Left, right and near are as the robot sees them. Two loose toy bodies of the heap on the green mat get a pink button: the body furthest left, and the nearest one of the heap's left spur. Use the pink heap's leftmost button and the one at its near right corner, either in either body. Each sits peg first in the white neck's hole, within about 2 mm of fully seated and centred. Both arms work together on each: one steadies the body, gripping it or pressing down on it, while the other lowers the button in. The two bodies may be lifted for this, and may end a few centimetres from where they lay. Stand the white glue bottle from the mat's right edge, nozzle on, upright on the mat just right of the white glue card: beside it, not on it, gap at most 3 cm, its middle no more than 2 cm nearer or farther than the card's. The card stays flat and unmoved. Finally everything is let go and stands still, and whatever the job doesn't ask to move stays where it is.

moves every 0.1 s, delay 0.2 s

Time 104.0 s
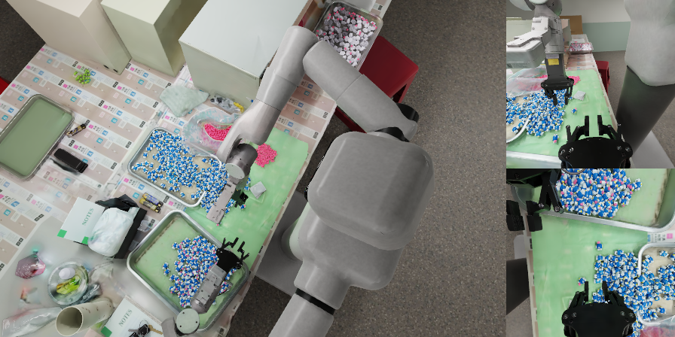C573 R489760306481593468412499548026e542659382 L491747268550528582586500449016e484673167

R538494546488503506500 L501496548499497501500
R537494547488504506500 L504494555499497501507
R536494547487504506500e598512514 L503494558499497502507
R536494547487505506500e599518502 L505494559499497502508
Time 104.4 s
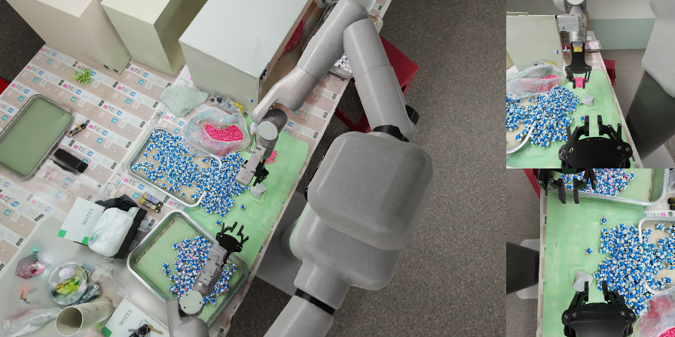C573 R502757321473585454413499549026e570659394 L490747284544531584589499454018e479674173

R536496548488506506500 L505494559499497501500
R536497548492507504500 L505494559498497501506
R535497549495509503500 L504494559498497501500
R534496548496510503500 L505495559499497502506
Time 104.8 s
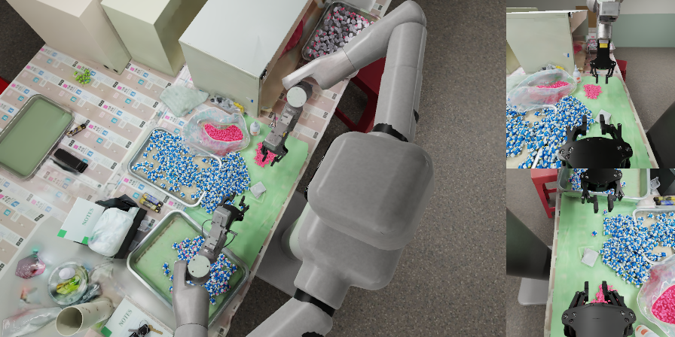C573 R519754341464573442415500552026e607663391 L490745311537535586592499461027e467678189

R535496548496510503500 L505497559499497502500e483515546
R534496547496509503500e539497473 L509501555498500501500e487516547
R534496547497509503500e528492478 L509502552
R535501538497507500500 L509505549499504501500
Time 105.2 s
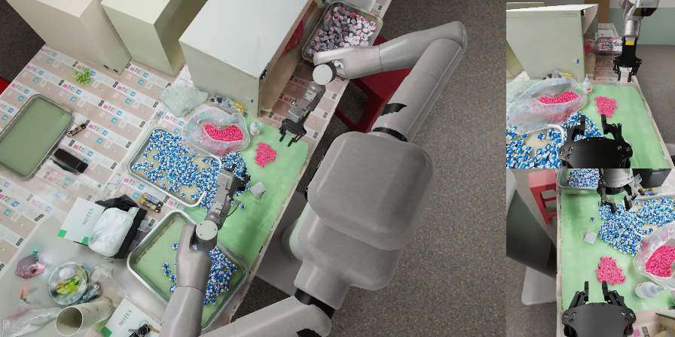C573 R531752356455567442420498560026e626665382 L492745331533538586594500465032e461682205

R530501532497506500500 L511508548498505502500
R518499524498504501500 L511508545498505501500
R512500517499504500500 L511507542499505501500
R506500508 L507506531499503501500
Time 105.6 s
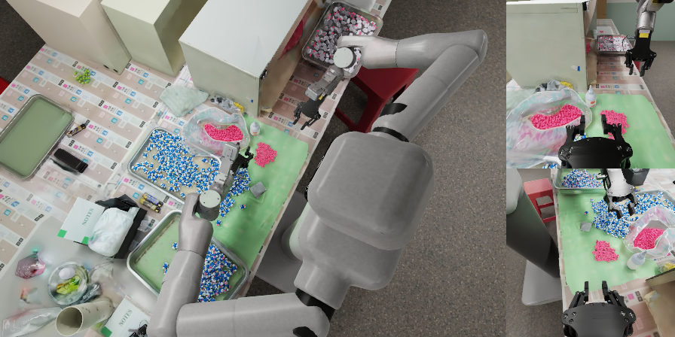C573 R542751369450564442424500565026e633664377 L495748350537541583591500459032e459686223

R502501504 L506504522499502500500
L504502511
L502500504
hold
